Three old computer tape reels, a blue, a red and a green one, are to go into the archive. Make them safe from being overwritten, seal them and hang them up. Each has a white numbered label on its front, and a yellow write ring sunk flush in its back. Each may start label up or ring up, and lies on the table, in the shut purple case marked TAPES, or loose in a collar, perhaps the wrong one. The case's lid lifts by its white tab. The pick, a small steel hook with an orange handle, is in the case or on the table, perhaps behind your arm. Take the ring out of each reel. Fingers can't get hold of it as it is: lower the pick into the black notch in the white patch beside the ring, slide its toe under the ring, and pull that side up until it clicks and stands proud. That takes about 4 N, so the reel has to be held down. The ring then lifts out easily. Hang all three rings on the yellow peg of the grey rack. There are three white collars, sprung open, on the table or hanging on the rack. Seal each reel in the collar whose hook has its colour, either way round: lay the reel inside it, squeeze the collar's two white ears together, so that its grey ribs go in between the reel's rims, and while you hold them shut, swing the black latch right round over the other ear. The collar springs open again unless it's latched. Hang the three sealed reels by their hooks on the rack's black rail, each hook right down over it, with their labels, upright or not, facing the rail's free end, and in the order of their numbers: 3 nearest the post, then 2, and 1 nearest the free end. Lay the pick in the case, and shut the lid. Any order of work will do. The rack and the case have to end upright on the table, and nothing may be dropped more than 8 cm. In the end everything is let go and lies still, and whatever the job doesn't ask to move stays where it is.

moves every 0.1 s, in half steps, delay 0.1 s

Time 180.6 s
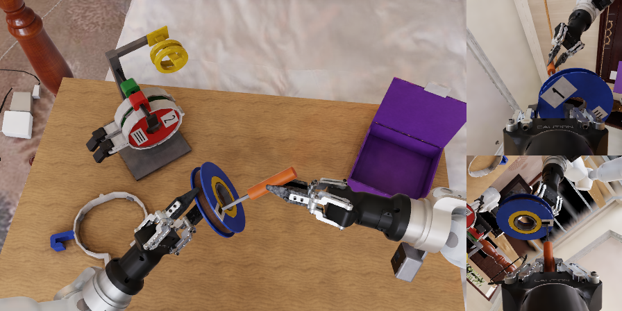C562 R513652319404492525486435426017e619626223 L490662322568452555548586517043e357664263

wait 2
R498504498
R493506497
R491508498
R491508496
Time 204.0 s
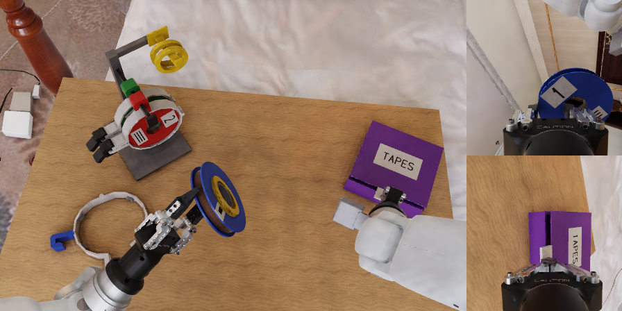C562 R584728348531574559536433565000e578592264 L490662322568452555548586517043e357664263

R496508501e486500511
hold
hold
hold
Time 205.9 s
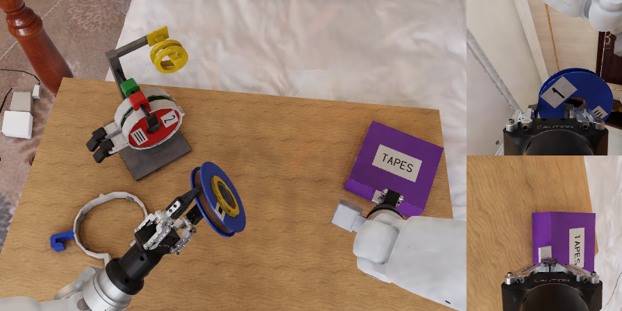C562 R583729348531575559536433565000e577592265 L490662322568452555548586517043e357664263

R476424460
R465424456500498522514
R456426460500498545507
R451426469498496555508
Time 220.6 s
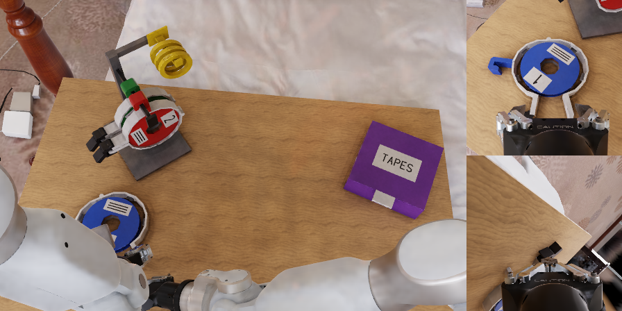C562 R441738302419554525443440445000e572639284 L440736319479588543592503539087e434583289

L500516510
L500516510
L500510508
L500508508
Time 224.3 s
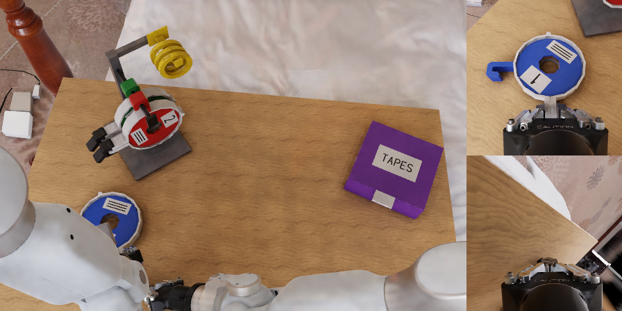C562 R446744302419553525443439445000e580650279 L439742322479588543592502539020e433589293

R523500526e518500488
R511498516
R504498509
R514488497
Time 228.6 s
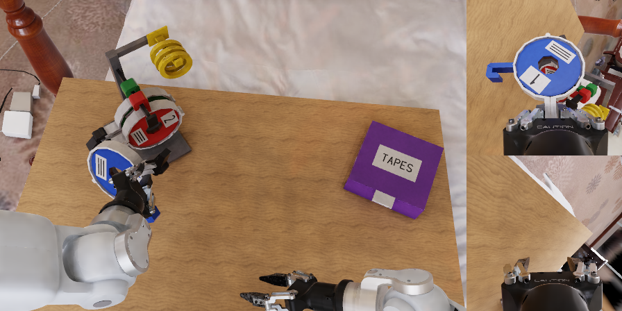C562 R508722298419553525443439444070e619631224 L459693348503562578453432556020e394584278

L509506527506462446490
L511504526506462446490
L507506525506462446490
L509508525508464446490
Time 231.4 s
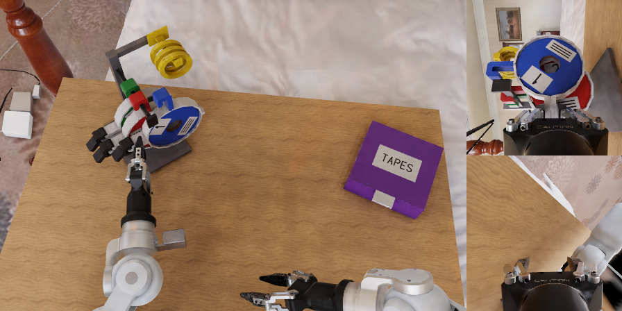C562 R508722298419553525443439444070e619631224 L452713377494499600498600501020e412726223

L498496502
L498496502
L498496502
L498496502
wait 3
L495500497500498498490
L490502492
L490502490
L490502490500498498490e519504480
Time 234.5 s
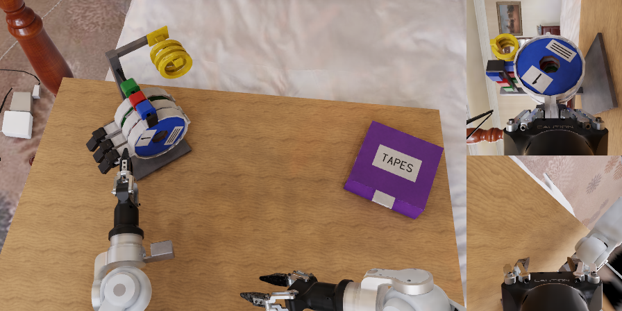C562 R508722298419553525443439444070e619631224 L444717372491498600499600502020e413726215

L500508498
L500504498
L500504498
L500504498
L500504498
hold
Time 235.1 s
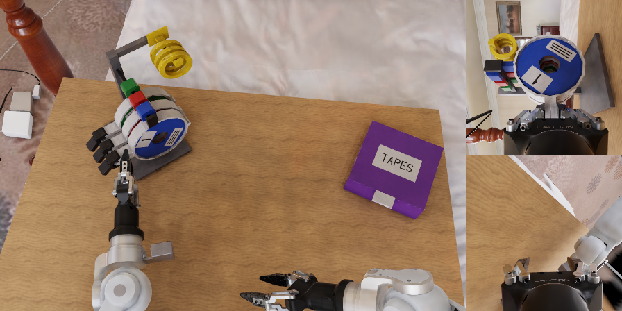C562 R508722298419553525443439444070e619631224 L444718372491498600499600502020e413726214

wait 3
L500500500500500500519
L500500500500500500519
L500500500500500500516
hold
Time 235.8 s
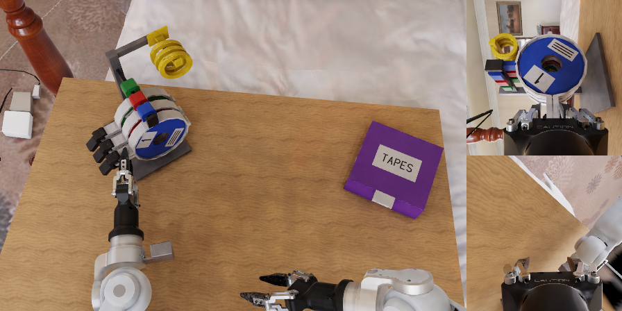C562 R508722298419553525443439444070e619631224 L444718371491498600499600502035e413726214

L502504500
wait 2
L503502473
L506502446
L506500424
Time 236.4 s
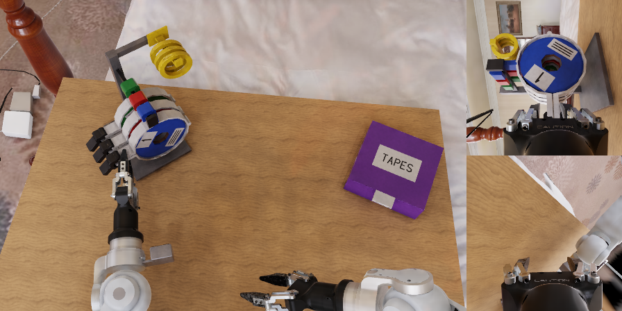C562 R508722298419553525443439444070e619631224 L444718368491498600499600502037e412725211

L505496418
L471480422500502500523
L440466428500502500523
L412448445502498500525e456458427
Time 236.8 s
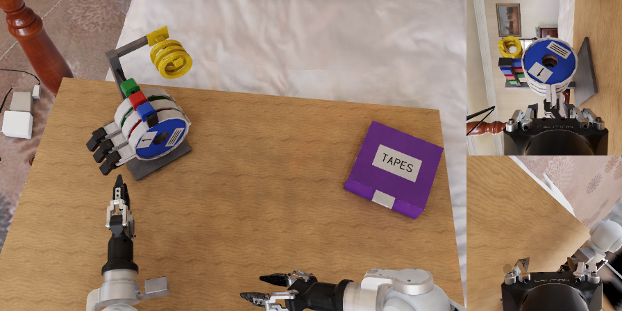C562 R508722298419553525443439444070e619631224 L441717353492499600499600501051e408721197

L406446457502498500513e461456434
L439464477500500502507
L478484492
hold
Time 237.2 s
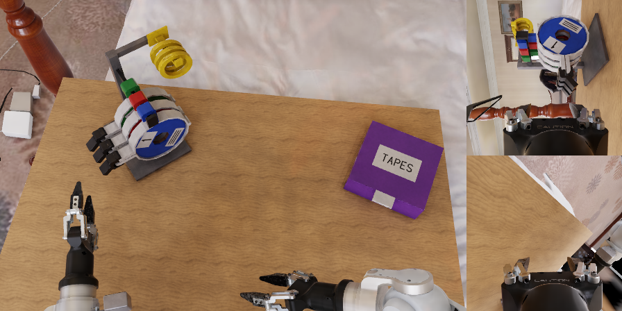C562 R508722298419553525443439444070e619631224 L427709346491499600499600501069e400714187

hold
hold
hold
hold
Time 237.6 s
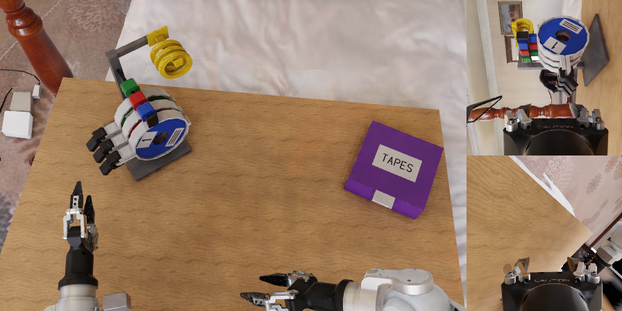C562 R508722298419553525443439444070e619631224 L427709346492499600499600501069e400714187

hold
hold
hold
hold
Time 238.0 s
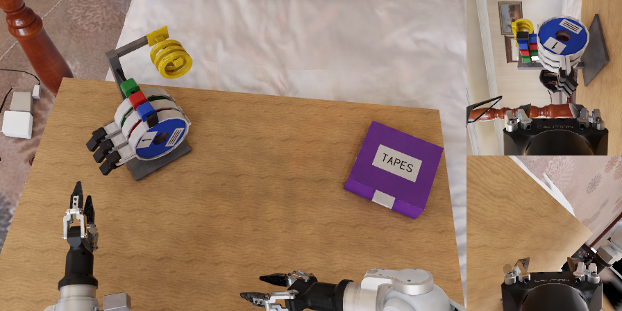C562 R508722298419553525443439444070e619631224 L427709346492499600499600501069e400714187

hold
hold
hold
hold
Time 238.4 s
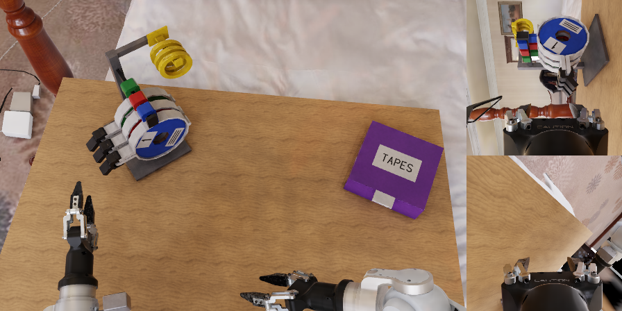C562 R508722298419553525443439444070e619631224 L427709346492499600499600501069e400714187

done
